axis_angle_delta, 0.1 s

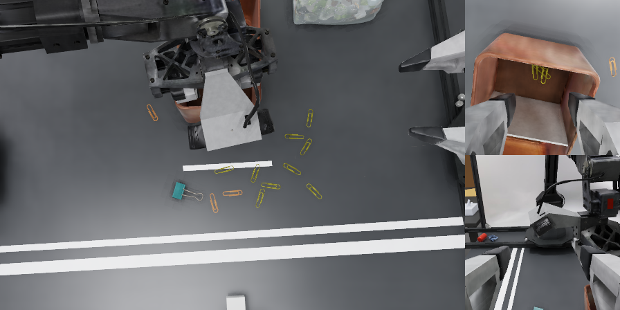R -2 -179 329, 0 100 7, 100 0 -1, 57. L 84 12 154, 0 -1 -100, -17 99 -1, 42. Camera -130 6 714, 21 -2 -98, -6 -100 1

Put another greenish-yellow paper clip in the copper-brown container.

right position: 0.0 0.0 0.0; rotation: 0.91 0.08 -0.40 0.1
left position: -6.6 -0.4 -4.5; rotation: 0.16 0.00 -0.99 3.0; gripper: 4.3
